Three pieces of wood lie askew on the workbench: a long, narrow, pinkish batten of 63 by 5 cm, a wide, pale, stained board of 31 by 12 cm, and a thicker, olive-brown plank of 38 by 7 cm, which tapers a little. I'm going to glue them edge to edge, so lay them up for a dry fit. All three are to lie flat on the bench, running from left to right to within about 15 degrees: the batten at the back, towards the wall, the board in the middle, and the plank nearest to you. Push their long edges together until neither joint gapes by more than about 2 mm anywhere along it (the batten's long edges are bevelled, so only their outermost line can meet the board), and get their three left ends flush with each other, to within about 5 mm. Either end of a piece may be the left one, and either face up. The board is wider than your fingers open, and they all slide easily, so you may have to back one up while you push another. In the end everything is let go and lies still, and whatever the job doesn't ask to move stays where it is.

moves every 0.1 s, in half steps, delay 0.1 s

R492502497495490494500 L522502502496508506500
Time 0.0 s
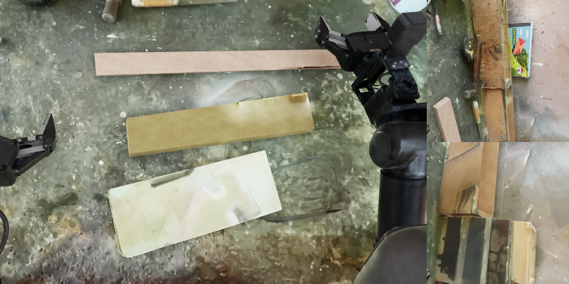C569 R600644364481526595598497521107e620642231 L461644307519526595598501480107e475631175

R483506492489482485500 L544504502491514509500
R481500492490476481500 L562504503487520513500e432478498
R475500492488474479500e571474536 L568508504485522515500e419476507
R479500492486474477493e571468542 L572508502485526515500
R479498492488472475493 L572508502485524515500
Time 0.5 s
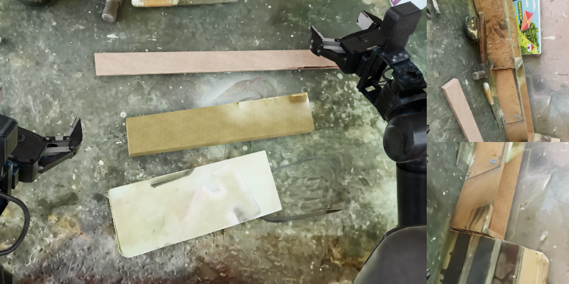C569 R594647361467542585590487542105e631638237 L474646307530540586593508464107e464628177

R477498492488472477492 L572502506487524515500
R477500492486472479500 L572500506489524515500
R478498494488472479500 L570500506489524515500
R478502494488474477500 L572500506487524515500
R479504492486474477495 L572500508487524515495
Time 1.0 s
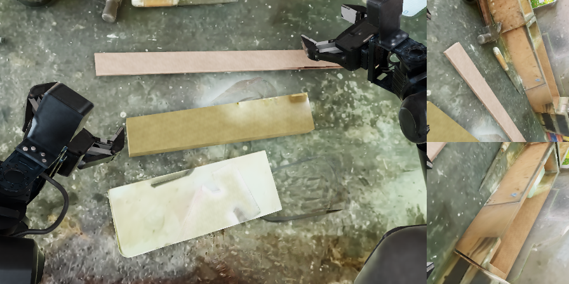C569 R587649358457560568573478565098e642628249 L491649308540557572582513444107e451628191

R478502494486472477495 L572498508489524515495
R482500496488474477494 L570498508489524515495
R480500496488474477500 L572498508489524513500
R478500494486472477500 L571496510489524513500
R480500496488474477500 L569498510489524515500
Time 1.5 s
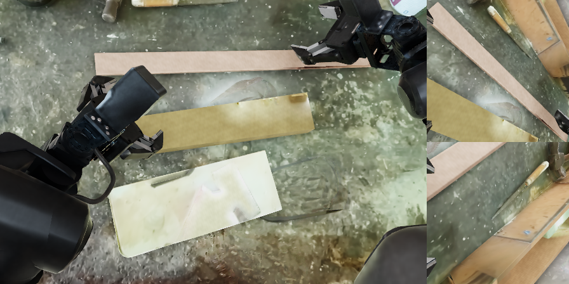C569 R581651354455577546549477584091e646617263 L509651308545571555567514427101e446628217

R482500498488474477495 L569498510489526515500
R480502494486474479495 L569500510487526515500
R480498496488474479494 L569500510489524515500
R478498496488472477500 L567498512489522515500
R476500496488472477495 L559498517488522519500e508414637
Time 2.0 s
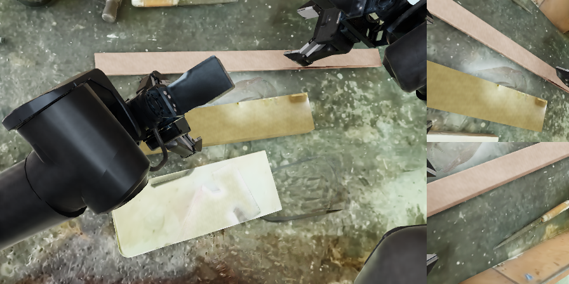C569 R576653351463590524522483596084e644605275 L527653307546582534549509413101e449621246

R476500496488472479500 L561496519488524519500e529414631
R478500496488474479500 L558494521490522517500
R480500498490478481500 L551500512491518515500
R484498501493484487500 L540500507493514509500
R488498499495486490495 L529500509495510508495
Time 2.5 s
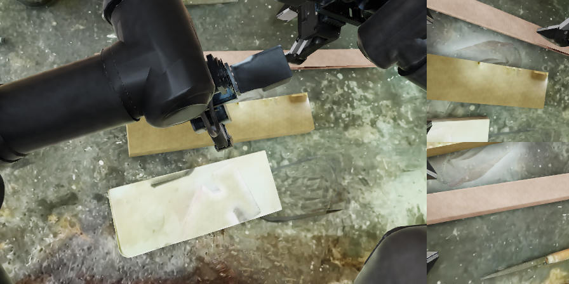C569 R570654349475597507499492600081e637596285 L540654309539590517531505405101e456606270

R490500497495488490495 L528502506495510508495
R488500499495490492500 L526502502495510508500e521454538
R490500499497492494500 L520500504497508506500e513452533
R494500499497492494500 L511500509499504506500
R496500500496494496500 L512500503498504504500
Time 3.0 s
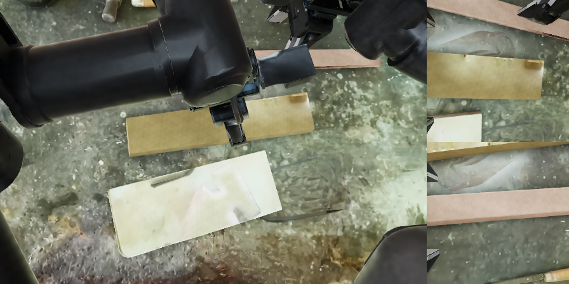C569 R568655348482598501490498599076e633593288 L546654310535593511525502403096e461598278

R496500502498496496500 L512502499496504504500e508466519
R494500499498494496500 L512500503498504504500e508458521
R492500497496492496500 L509500509500506504500
R496500500 L508500503
hold
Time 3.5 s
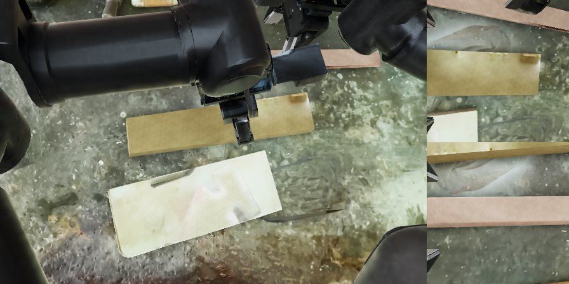C569 R567655348485599497485500599076e630592289 L549655310534594507521500402096e464592281

Le501484506
Le501484506
L496500506
hold
hold
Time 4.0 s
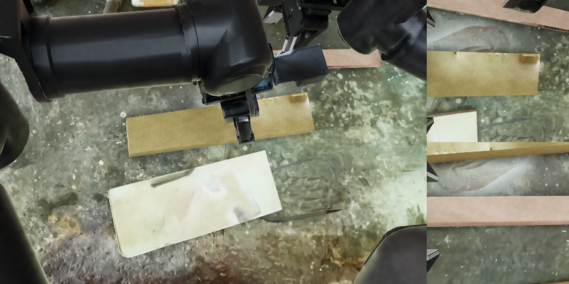C569 R567655348485599498485500599076e630592289 L549654310534594507520500402096e464590282

hold
hold
hold
hold
hold
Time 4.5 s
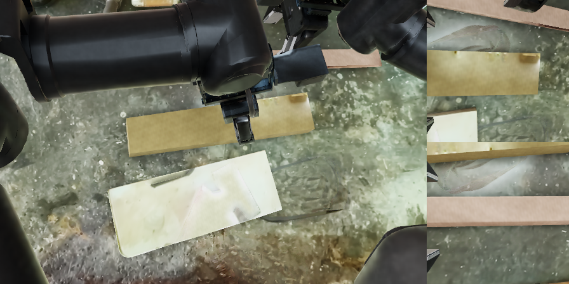C569 R567655348485599497485500599076e630593289 L549655310534594507520500402096e464591282

R500530496 L500530498
R499554494 L500554498
R501550490 L497548490
R501542492 L499540490
R500540498 L500538496e502496502
R498540496 L499540492e502494502
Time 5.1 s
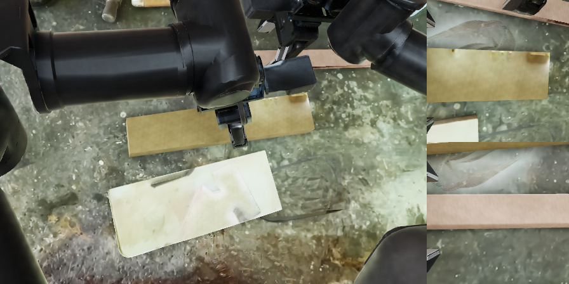C569 R567665348485599498485500599076e629596288 L550665309535594507520500402096e464593281

R498532496 L494530501
R500526496 L498522502
R500516496 L500514498
R500516496 L501512494
R500516498 L502514496
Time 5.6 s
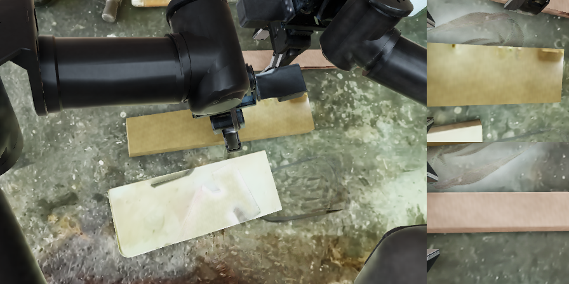C569 R567670347485599498485500599076e628599287 L549670310534594508521501402096e464593281

R500518498 L500518496
R500518498 L500518496
R500516498 L503514494
R500512498 L503510494
R500508498 L504506496
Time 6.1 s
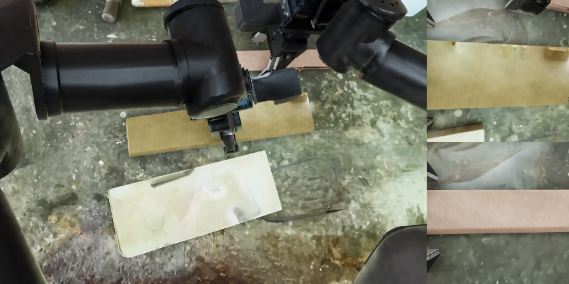C569 R567673347485599498485500599076e627600287 L549673310534594508521500402096e464594280

R500506498500500500460 L502504498500500502460
R500504498500500500460 L502502496500500500460
R500504498500500500460 L502502496498500500460
R500502498500500500460 L502502498500500500460
R500502498500500500460 L502500498500500500460
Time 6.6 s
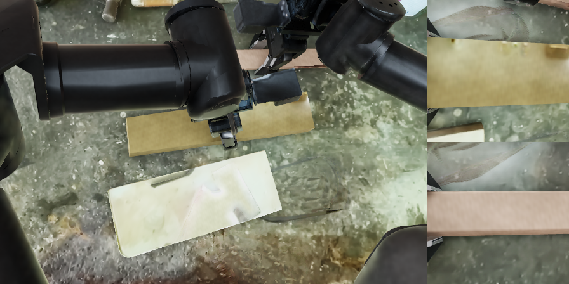C569 R567674347485599498485500599051e627600287 L549674310533594507521500402073e464595280

R500502498500500500460 L502500498500500500460
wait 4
R500486498 L500476498
R500470498 L500450496
R501460486 L503438484
R502456480 L502442472
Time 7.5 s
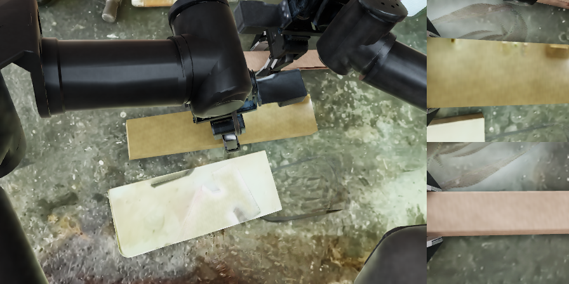C569 R567671345486599497485501599051e629600286 L549667307532594507521500402073e463594280

R503470468502498500490 L503468446
R505480464502496500490 L503488436e487504493
R505490460 L504498432e486500495
R506494458 L499498438
R506494456500496502490 L499500436
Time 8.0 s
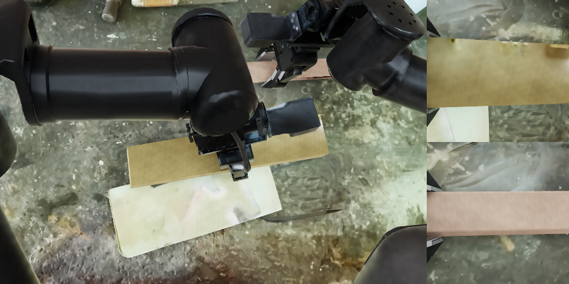C569 R568667335486599497484501599051e635599284 L549663291533594508521501402073e461595279

R504494456 L502502426
R504496474 L502500456e492494499
R502494474 L500502456e494492499
R505494466502498500490 L496500448
R504494456 L500502426
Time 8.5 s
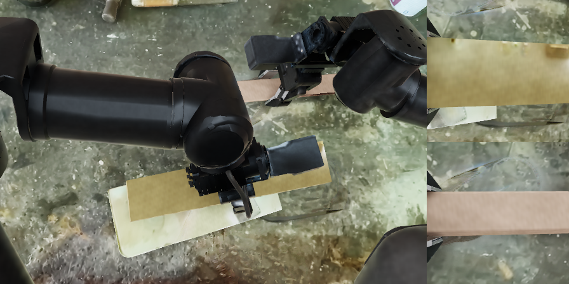C569 R569667326485599497481500598051e640600281 L550664277533594508522501402073e460597277

R504496474 L502502454
R504496474500498500490 L500502454
R505494464 L501500442
R504494456500496500490 L501502422
R502496474 L500502454
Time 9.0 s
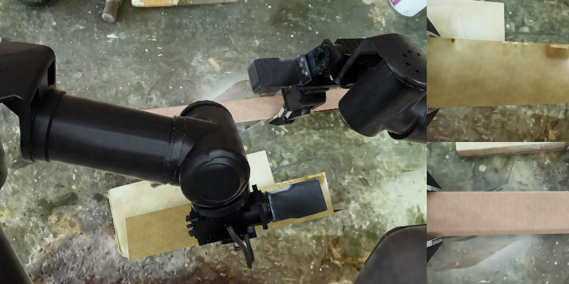C569 R570667316486599496480501598051e644601278 L550665262533594508522501402073e460601275

R504496480 L501502460
R504494478 L501500460
R502496476502498500490 L502500452
R502496482 L501500464
R503496484 L500500472
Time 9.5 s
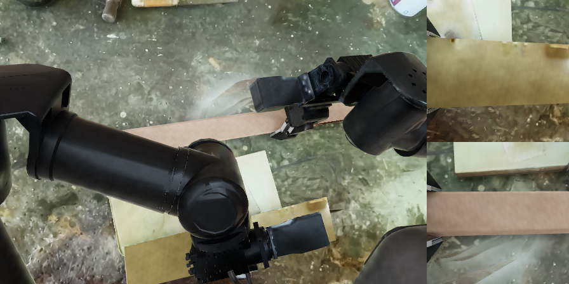C569 R571667310486599497478500598051e646601276 L550666252533594508521501402073e461604274

R501494488 L500500478
R501496492 L502500482
R501496494500498502490 L502498482
R503496494 L502498482
R501494494 L502498482
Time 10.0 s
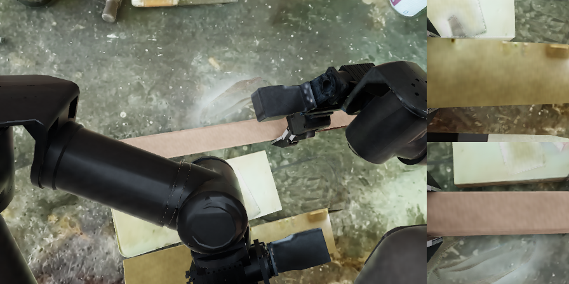C569 R571667307485599496478501597051e647601275 L550666248533594508521501402073e461606273

R501494494 L501500484
R500494498 L501498490
R500494502
R500494504
R500494504
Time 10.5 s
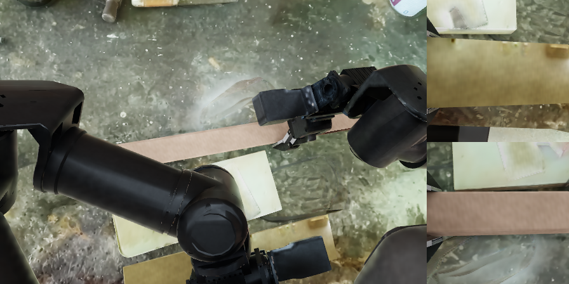C569 R571666306485599496478500597051e648602275 L550666246533594507521500402073e462608272

R500494504
R500496504
R500496502
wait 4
R502524502 L496524498500502500490
R502548504 L495548494500504500490
R502546498 L491546489
R501532494 L493530489
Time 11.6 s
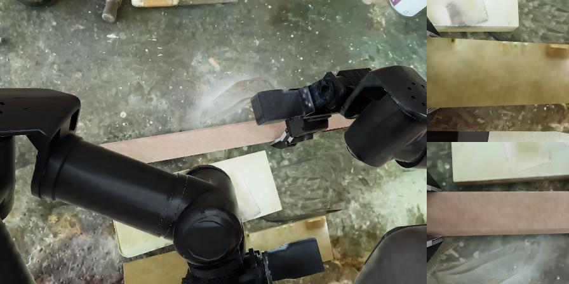C569 R572672307485599497478500598050e648603274 L550672246534594507519501402073e461609271

R498516496 L496514496498500502514
R498508496 L496506496498500502511
R498506496 L498504498500500500509
R498506496 L498504498
R498506498 L498504496
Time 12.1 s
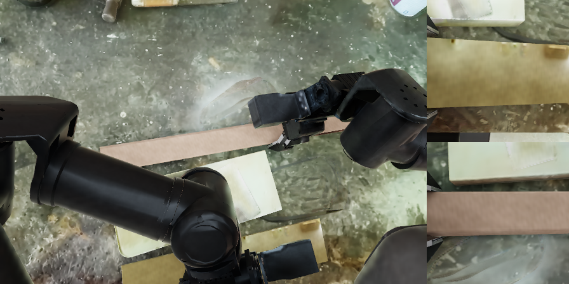C569 R572673307485599497478500597050e647604273 L550673245534594507519501402083e460610270

R498504498 L498504498
R500504498
R501504494 L488474497494500499500
R501502490 L480444498490500499500
R501502490 L487454509
R503502486 L474464518500500498500
